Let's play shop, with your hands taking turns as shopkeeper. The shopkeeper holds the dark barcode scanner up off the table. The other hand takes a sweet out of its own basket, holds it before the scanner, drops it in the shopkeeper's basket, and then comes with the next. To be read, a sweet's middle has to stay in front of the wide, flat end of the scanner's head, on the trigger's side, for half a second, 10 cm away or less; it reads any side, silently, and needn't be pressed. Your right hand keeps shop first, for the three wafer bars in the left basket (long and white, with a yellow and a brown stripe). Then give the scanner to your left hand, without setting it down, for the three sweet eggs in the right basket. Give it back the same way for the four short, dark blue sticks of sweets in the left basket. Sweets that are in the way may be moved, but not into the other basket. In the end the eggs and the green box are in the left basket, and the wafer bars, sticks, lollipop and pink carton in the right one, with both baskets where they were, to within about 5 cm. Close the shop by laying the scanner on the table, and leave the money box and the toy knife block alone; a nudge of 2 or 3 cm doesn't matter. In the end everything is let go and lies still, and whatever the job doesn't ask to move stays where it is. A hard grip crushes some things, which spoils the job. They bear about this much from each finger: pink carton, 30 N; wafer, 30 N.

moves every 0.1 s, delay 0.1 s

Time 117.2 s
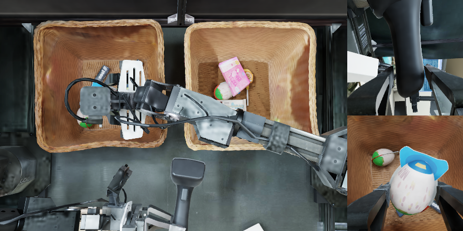C587 R458655270430570512502485599046 L505641202600502500502400500037

R478527504501499504490
R478527503501499504490
R478527500501498504490
R478527499501498504490
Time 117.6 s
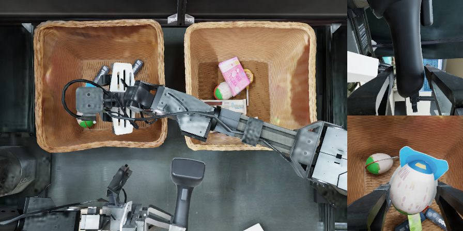C587 R452666271428568512502485599046 L505641202600502500502400500037

R479525500501498504490
R482525501501499503490
R483524501501499503490
R489517501
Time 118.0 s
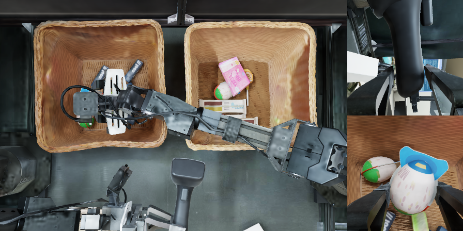C587 R445679270426566511500484599046 L505641202600502500502400500037

R493509500
R496496501500499503517
R498490502501500503517
R504476503501499501515
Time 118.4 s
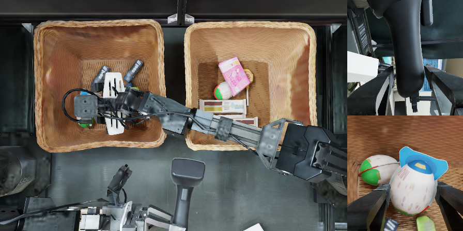C587 R443685270425566510499484599053 L505641202600502500502400500037

R510466502
R523454505499497498500
R533442506499496497500
R547439511499495495500
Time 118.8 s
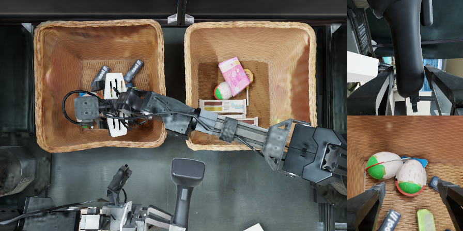C587 R447680268428569507495485599062 L505641202600502500502400500037

R556443514498495494500
R561446513498494493500
R562448511498494493500
R562449509498493492500
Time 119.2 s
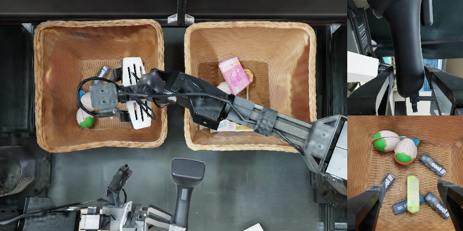C587 R464664272434575500486488598062 L505641202600502500502400500037

R562452507497493492500
R562452507497493492500
R563454507497493492500
R556461505498493493500
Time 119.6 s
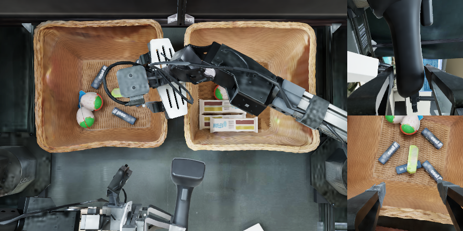C587 R484650274443582492476493597062 L505641202600502500502400500037

R550468504498494494500
R544473502498495494500
R545484502498495493500
R546493504498494493500
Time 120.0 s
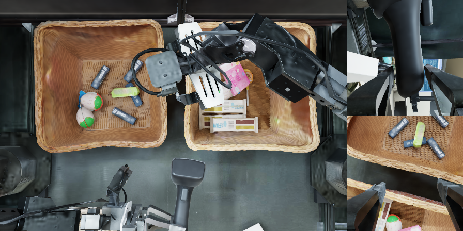C587 R499641276451586486468497595062 L505641202600502500502400500037

R539498504498495495500
R536508503498496495500
R534518501498496495500
R535524501498495494500
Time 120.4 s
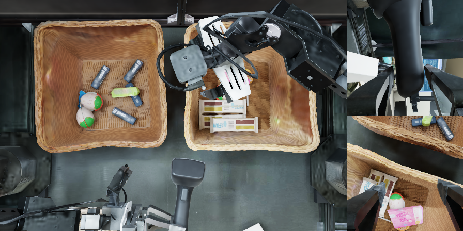C587 R511643278459589482462501593062 L505641202600502500502400500037

R535525501498495494500
R535527502498496495500
R533526502498496495500
R526518502498497496500
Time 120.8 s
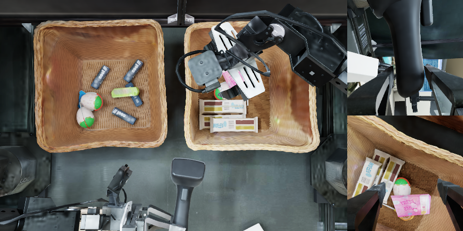C587 R522653278467592478457506590062 L505641202600502500502400500037

R523515501499498497500
R520514500499498497500
R520513501499498497500
R517510501499498498500
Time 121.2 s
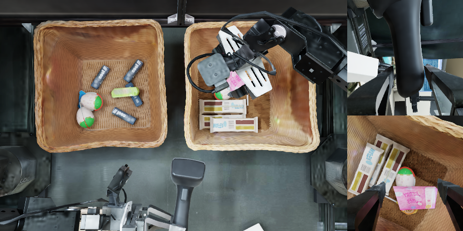C587 R528660279472593476454509589062 L505641202600502500502400500037

R515508500
R514506499499499498500
R512505499
R512504500499499499500
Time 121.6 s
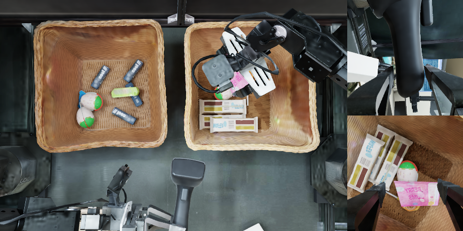C587 R531664280474593476453510588062 L505641202600502500502400500037

R512504500
R512504500499499499500
R510502499
R508500499
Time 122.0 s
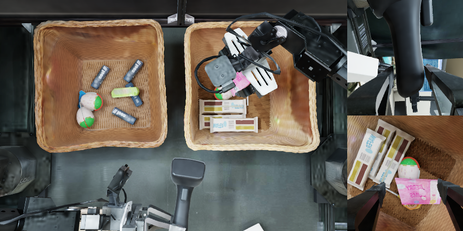C587 R533665280475594475452511587062 L505641202600502500502400500037

R506499499
R506499499
R506499499
R506499499
R505498499
